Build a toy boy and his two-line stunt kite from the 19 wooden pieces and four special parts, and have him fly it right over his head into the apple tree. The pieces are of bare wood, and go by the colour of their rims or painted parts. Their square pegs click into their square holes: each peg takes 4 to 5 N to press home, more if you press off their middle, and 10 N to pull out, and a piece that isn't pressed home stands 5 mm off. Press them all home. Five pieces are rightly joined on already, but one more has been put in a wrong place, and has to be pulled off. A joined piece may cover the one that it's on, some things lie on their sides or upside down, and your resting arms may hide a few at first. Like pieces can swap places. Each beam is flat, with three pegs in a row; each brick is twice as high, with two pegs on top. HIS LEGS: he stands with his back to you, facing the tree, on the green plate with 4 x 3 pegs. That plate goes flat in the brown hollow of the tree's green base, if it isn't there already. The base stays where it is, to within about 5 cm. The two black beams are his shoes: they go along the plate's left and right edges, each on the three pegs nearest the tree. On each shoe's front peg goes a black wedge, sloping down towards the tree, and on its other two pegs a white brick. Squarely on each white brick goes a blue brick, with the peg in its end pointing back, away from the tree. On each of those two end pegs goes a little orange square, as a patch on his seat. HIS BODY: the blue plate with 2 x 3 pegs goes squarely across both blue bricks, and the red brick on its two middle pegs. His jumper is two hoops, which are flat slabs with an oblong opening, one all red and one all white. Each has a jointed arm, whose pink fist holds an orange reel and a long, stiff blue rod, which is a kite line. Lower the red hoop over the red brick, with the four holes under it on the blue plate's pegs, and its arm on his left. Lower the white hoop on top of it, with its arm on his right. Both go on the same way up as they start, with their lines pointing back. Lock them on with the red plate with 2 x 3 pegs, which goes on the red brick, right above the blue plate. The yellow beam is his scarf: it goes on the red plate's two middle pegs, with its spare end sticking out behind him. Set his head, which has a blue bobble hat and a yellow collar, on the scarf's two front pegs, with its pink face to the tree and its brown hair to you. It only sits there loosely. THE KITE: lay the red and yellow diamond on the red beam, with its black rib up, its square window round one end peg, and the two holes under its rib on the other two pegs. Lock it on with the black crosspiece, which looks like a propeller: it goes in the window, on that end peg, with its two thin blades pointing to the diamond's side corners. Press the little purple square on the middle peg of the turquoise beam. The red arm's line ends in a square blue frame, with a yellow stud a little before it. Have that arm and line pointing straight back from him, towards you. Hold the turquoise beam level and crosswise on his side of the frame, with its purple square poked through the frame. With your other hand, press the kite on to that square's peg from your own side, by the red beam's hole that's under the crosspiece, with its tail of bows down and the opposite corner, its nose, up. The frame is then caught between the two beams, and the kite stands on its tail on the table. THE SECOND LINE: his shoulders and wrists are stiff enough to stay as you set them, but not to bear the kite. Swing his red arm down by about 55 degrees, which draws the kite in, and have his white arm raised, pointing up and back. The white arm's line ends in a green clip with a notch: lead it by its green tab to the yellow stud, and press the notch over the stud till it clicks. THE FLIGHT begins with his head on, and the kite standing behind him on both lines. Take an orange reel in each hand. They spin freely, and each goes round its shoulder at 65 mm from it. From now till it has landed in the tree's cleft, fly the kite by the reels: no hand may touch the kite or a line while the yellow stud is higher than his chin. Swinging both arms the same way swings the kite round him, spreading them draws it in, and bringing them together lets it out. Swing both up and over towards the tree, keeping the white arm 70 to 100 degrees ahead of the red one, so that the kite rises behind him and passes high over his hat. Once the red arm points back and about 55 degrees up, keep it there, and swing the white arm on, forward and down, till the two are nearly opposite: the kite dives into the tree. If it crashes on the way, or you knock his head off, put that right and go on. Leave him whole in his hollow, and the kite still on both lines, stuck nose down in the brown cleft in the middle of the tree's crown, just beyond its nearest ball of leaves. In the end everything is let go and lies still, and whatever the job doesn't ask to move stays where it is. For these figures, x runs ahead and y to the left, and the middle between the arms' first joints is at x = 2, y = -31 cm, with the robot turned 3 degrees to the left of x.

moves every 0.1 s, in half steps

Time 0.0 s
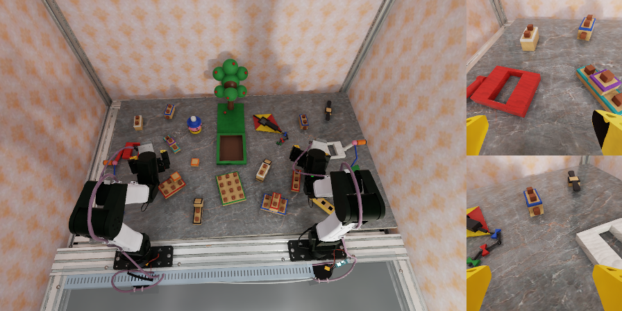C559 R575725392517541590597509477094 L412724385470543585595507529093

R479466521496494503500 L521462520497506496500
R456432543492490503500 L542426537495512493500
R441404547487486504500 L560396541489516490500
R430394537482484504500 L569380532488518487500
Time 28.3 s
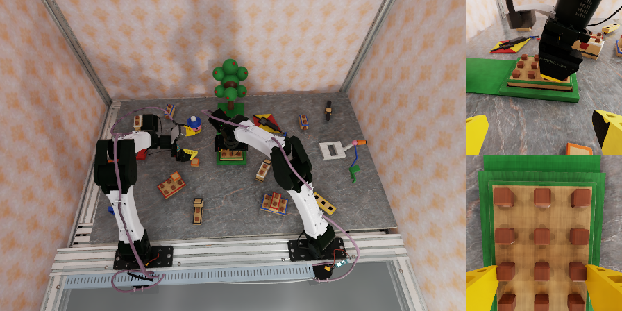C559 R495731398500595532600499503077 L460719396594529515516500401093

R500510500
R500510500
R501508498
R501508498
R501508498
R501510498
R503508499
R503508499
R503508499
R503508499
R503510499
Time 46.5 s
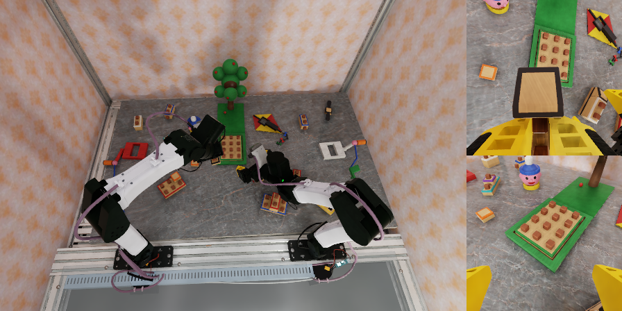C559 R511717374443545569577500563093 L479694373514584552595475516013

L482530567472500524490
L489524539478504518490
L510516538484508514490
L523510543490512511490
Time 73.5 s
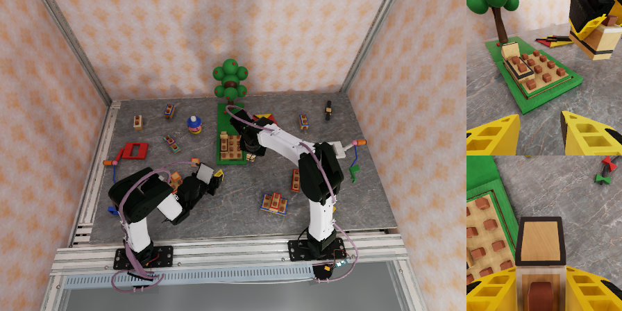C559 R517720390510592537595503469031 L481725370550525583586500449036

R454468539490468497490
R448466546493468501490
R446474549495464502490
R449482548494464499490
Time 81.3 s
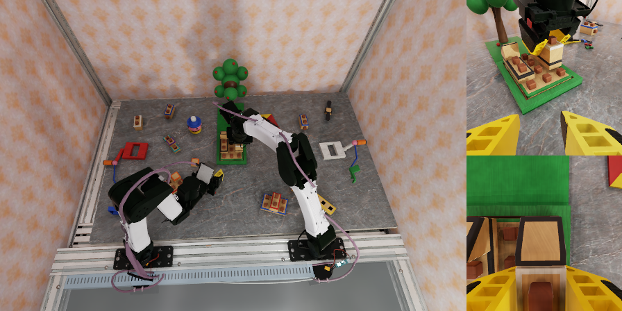C559 R503729406499594534600500502031 L481725370550525583586500449036

R499600506492502498490
R499620506489502499490
R499640506487502498490
R499632506487502498490
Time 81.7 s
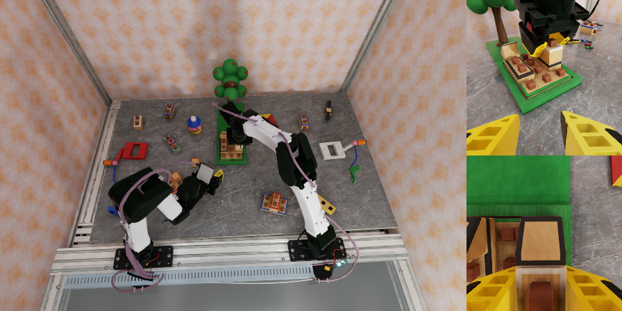C559 R503730406499594534600500501031 L481725370550525583586500449036

R502632505487504498490
R500596504490502497490
R498562504495502497490
R499538502496502498490
R498512499498500499490
R498514499
R498516499
R498516499
R500516500
R500516500
R500516500
R500516500
R500516500
R500516500
R500516500
R498514499
R498514499
R500514500
R500508500498500499526
R500500500500500500526
R498500499500500500521
R501492498
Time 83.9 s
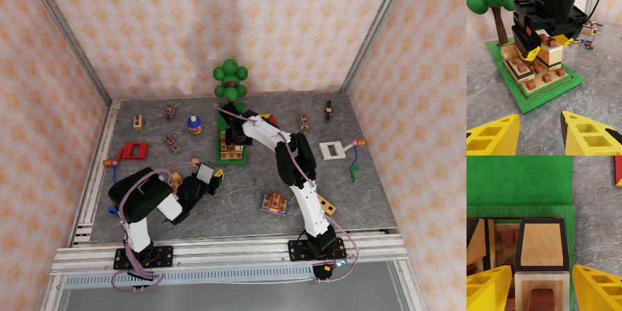C559 R503732406499594535600500501056 L481725370550525583586500449036

R500462496504500502500
R500432496505500503500
R498408495506500505500
R501386489506500505500
R501368485508500506500
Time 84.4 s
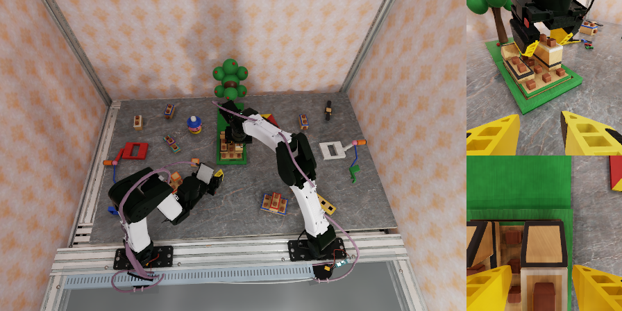C559 R502728407499594535600501501056 L481725370550525583586500449036

R514356476506500505500
R525346468506500505500
R524362470506500505500
R546376471507500504500
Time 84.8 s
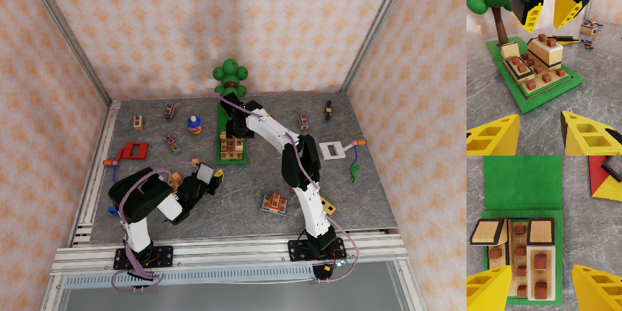C559 R504716405498593537600502501056 L481725370550525583586500449036

R568392471
R575402470
R584414470500498500500 L503486521503496499525
R580422470 L505472545503494499525
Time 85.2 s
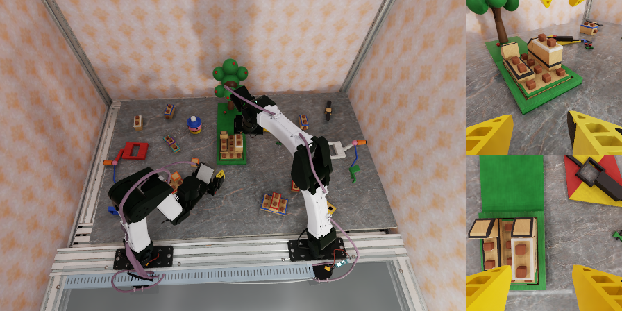C559 R512708404497592538600503500056 L482725370550525583586500449054

R573432465 L508458564503492499513
R572432462499494497500 L511450577503492499500
R579426459501494498500 L501458583498490504500
R588422454503494499500 L494470584491490509500
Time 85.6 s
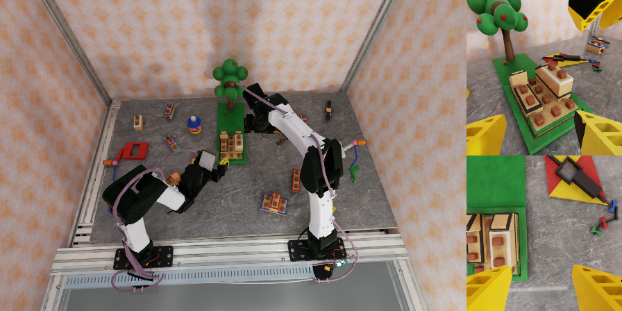C559 R521705402498593537600502500056 L484716380547519586588499452061

R588422450503494499500 L489478580487490512500
R587422447504494500500 L482474576487490513500
R584426444504492500500 L479472574484490514500
R580434442503492499500 L477472569484490514500
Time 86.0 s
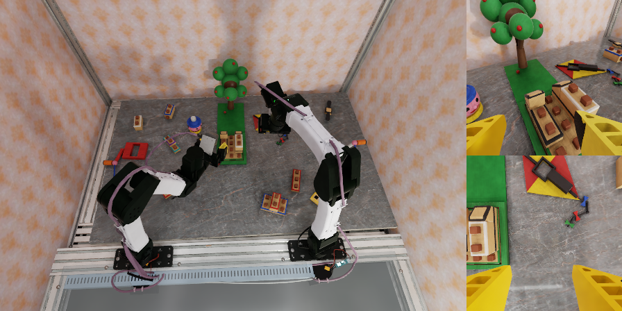C559 R535698397498593538600502500056 L482709394540524589591500459061

R580436437503492499500 L467482571482490513500
R580440433503492499500 L458496571479490516500
R575444430503492499500 L454506569479490516500
R573446425503492499500 L450516569476488517500
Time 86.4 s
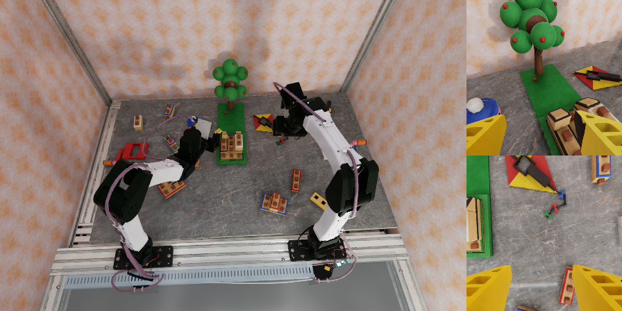C559 R547694391498592538600502500056 L476703405533529590594501465061

R571450421503492499500 L446530567471488517500
R567454419503492499500 L445544566469490518500
R564462416503492499500 L437548563467488517500
R562468412502490496500 L433548558465488516500
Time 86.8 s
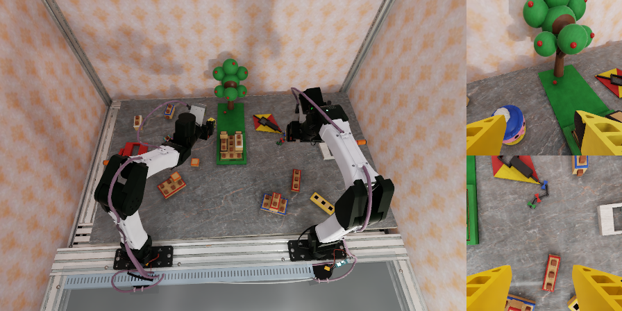C559 R558691382499592539600501500056 L467701416525537590596503472061

R557474412501490498500 L433540554469490513500
R552478410501490498500 L428532551470490512500
R548484408501490498500 L423532547468488511500
R544486408501490498500 L426534541468488511500
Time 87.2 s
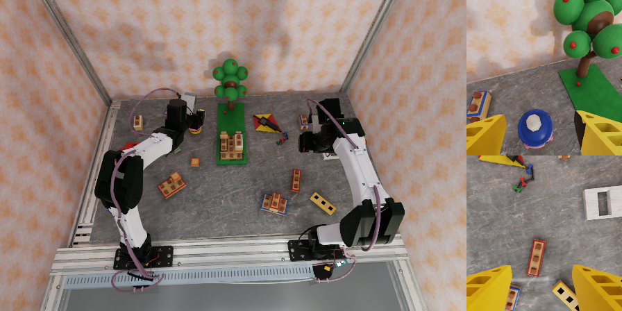C559 R566691373499592539600500501056 L457700423518544588598504478061

R526484430501490498500 L422532535468490511500
R510480453503490499500 L418534531466490510500
R497482470502492501500 L419536529467490508500
R498484472502494501500 L415534522466488505500
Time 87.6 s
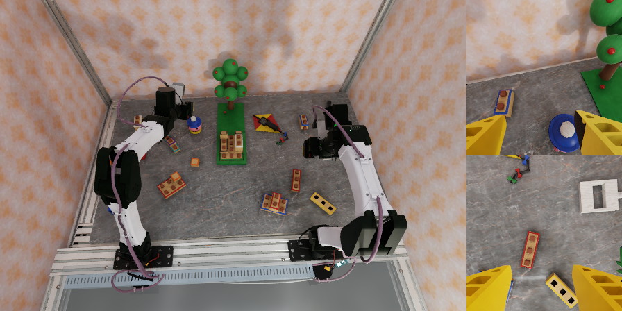C559 R569691368499592539600499503056 L444696431509552585599505486061

R498482472 L414534515466488505500
R500482473 L416534512466490505500
R499480475 L411532507465490503500
R499480475 L410532502465490503500
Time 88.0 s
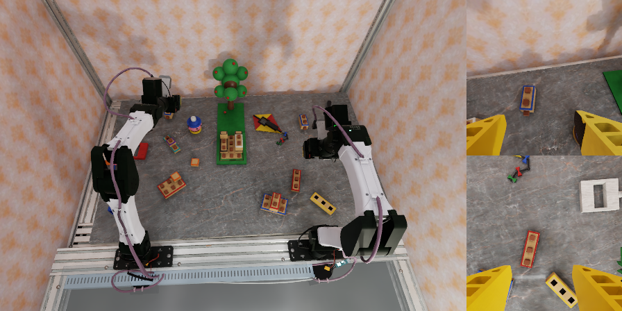C559 R569691368499592539600499503056 L430693434503559581600504493061

R499480475 L412534497466490501500
R499480475 L412544492464488500500
R499478475 L411552491462488499500
R499478475 L422558490463490497500
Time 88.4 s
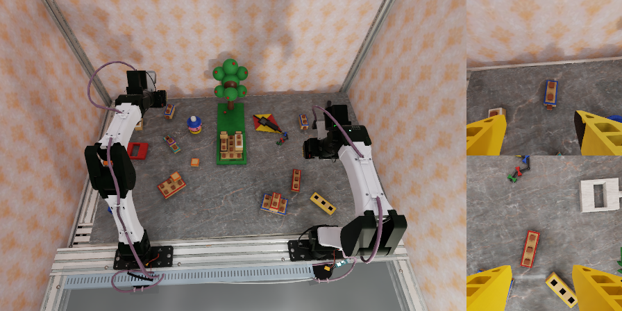C559 R569691367499592539600499503056 L417692435497566575600504501061

R499478475 L425576489463492497500
R499478475 L428592491463492497500
R499478475 L434596494466492496500
R499478475 L431600495467492495500
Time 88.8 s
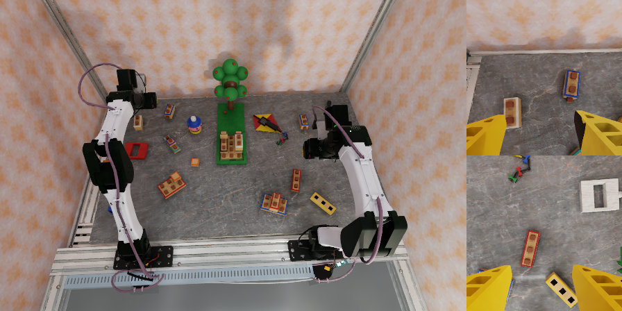C559 R569691367499592539600499504056 L407698435493572569600504506061

R500482478 L428598491468492493500
R501490485 L430590492470492494500
R502496492 L435590488471492495500
L445588484472494493500
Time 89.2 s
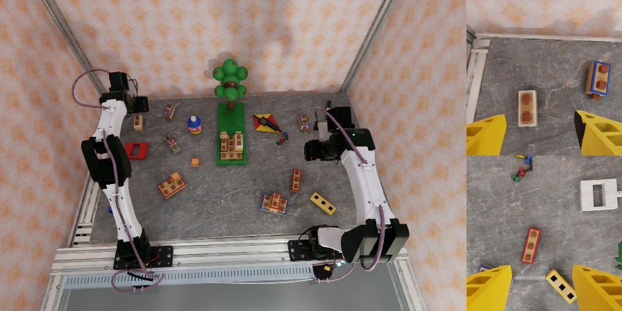C559 R569689365498591541600500505056 L395708435491579561599502512061

L455584482472496493500
L462576486477498493500
L473564487480498495500
L482562487482500496500
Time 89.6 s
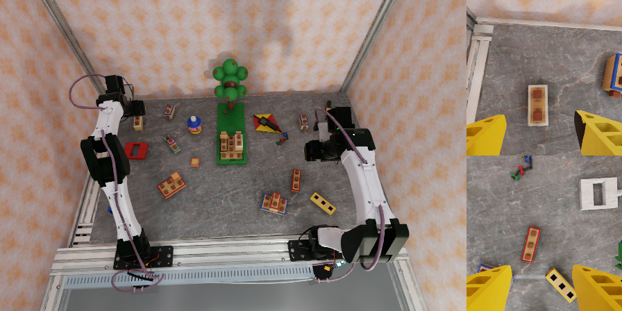C559 R569689364498592540600500505056 L390714435491582556599502514061

L487562489482500496500
L489564490483500494500
L488566492483500494500
R499496502 L487562491485500495500
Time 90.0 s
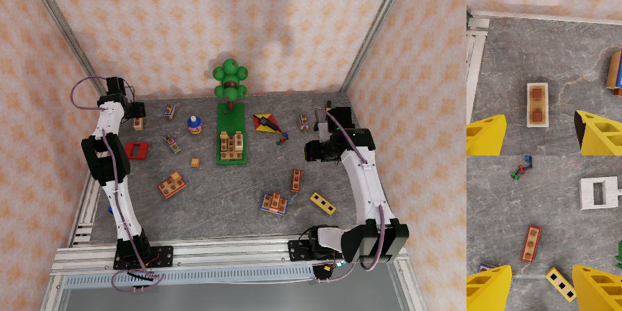C559 R569689364498592540600500505056 L390717434491583555599501514061

R499496502 L486558493487500496500
R499496502 L486556493487500496500
R498496504 L486554493488500496500
R498496504 L487552494488500496500
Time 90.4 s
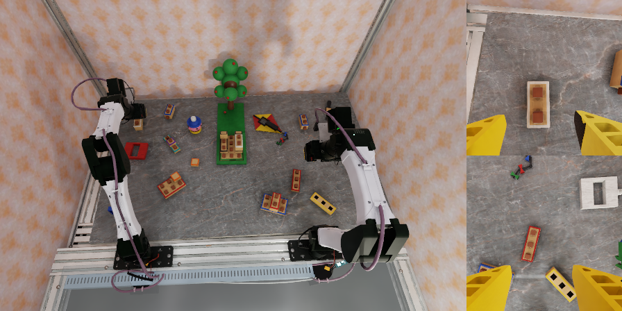C559 R569689364498592540600500505056 L390719434492584554599501514061

R498496504 L487548494488500496500
R499496502 L487548494488500496500
R498496504 L487548494488500496500
R499496502 L487546494490500497500
R499496502 L487544494490500497500
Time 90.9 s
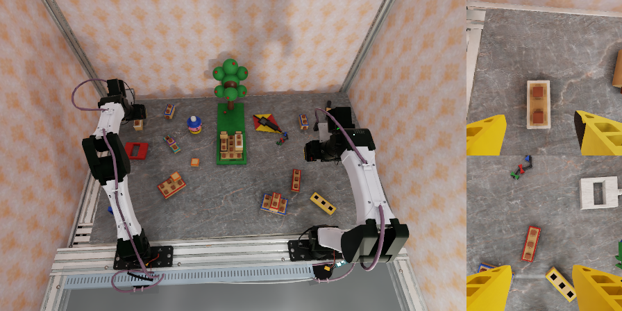C559 R569689364498592540600500505056 L389721434492585552599501514061

R499496502 L489538495490500497500
R499496502 L493528496492500498500
R498496504 L496524496494500499500
R499496502 L496522496495500497500
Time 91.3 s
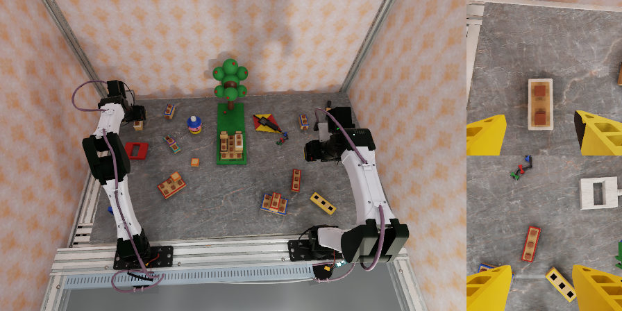C559 R569689364498592540600500505056 L389722434492585552599501515061

L496520496495500497500
L496522496494500499500
L496520496494500499500
L496520496494500499500
L496520496494500499500
L496520496494500499500
L496520496494500499500
L496520496
L496516496
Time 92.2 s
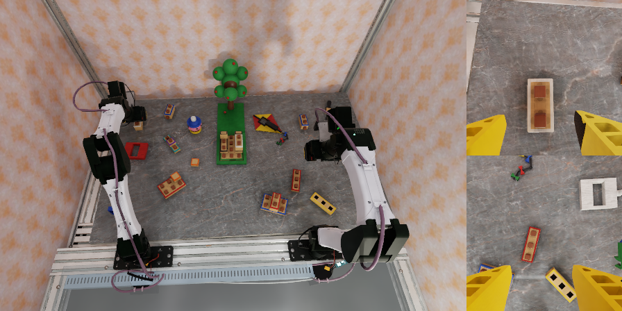C559 R569688364498592540600500505056 L389724434492586551599501514061

L496508496
L496502496
L498500495
L499502493
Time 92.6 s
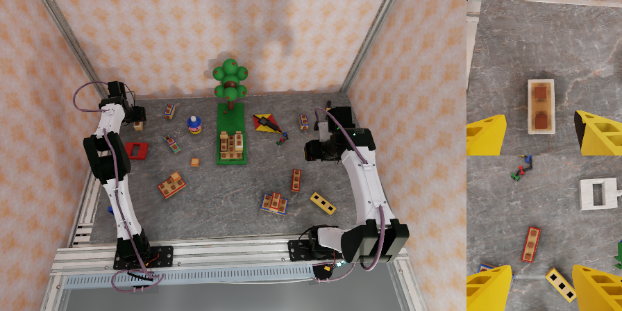C559 R569688364498592540600500505056 L388725434492586551599501514061

L499504493
L499504493
L499504493
L499504493
L499504493
L499504493
L498502495
L499502497
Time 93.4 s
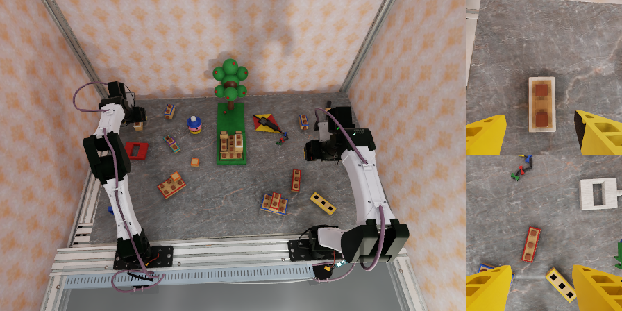C559 R569688364498592540600500505056 L388725434492586550599501514061

hold
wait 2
L499514502
L499528506
L500540509
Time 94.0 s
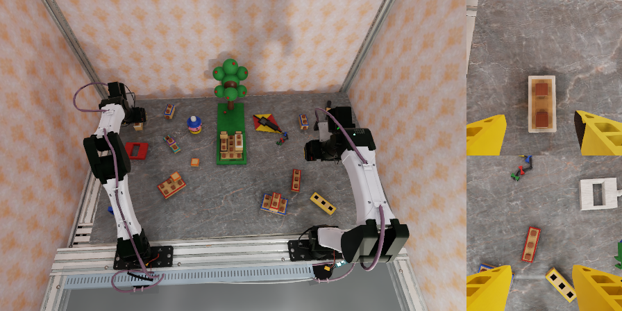C559 R569688364498592540600500505056 L388727433492587548599501514061

L498546513501502498500
L498542517
L498536517
L498530517
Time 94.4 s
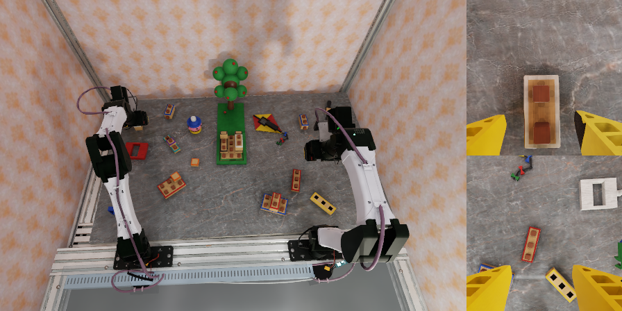C559 R569688364498592540600500505056 L388733434493588547599500514061

L500520513
L501520512503502499500
L502524510
L501526512
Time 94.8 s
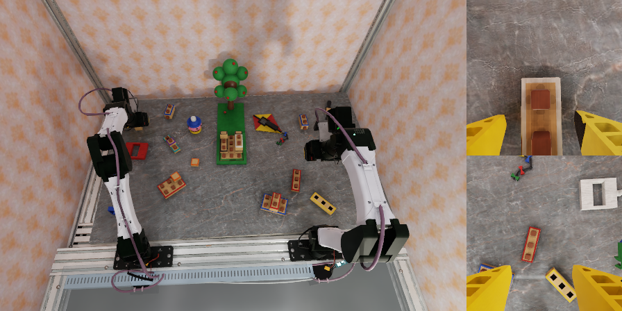C559 R569688364498592540600500505056 L388735435493588547599500514061

L500522513
L501510516506500501500
L500500518508500502500
L500496518508500502500
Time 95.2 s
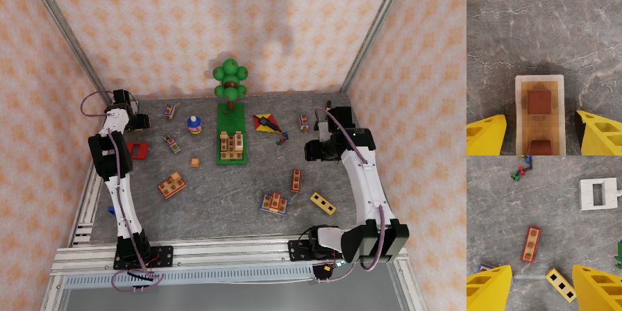C559 R569688364498592540600500505056 L388739435494589545599500514061

L498496517508500502500
L499496515508500502500
L499494515508500502500
L499494515508500502500
L499494515508500502500
L499494515508500502500
L500496513506500501500
L500496513506500501500
L500496513506500501500
L500496513506500501500
L500496513506500501500
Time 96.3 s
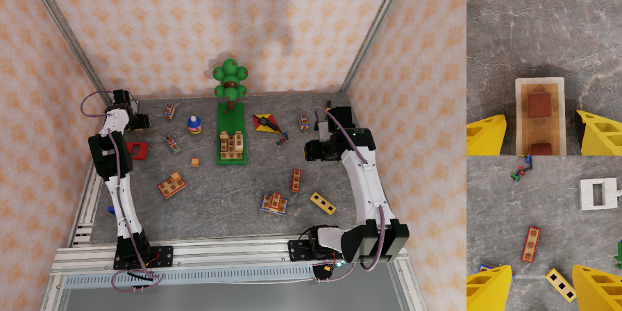C559 R569688364498592540600500505056 L388739435494589546599500514061

L500494513506500501500
L501494512506500501500
L501496507
L502496505
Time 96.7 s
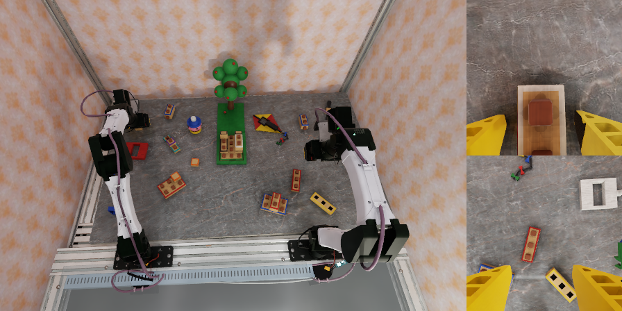C559 R569688364498592540600500505056 L388739436493588548599500514061

hold
hold
hold
L502500501500500500460
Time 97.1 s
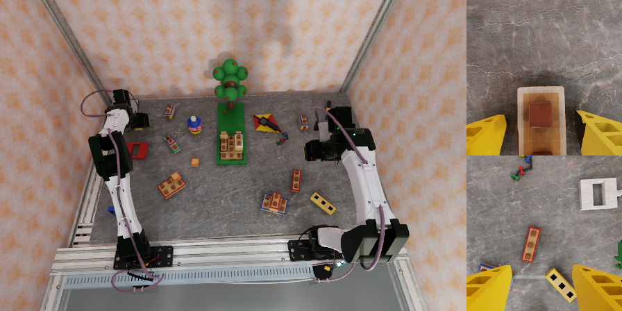C559 R569688364498592540600500505056 L388738437493587548599500514052

L503500499500500500460
L503500499500500500460
L503500499500500500470
L503500499500500500470
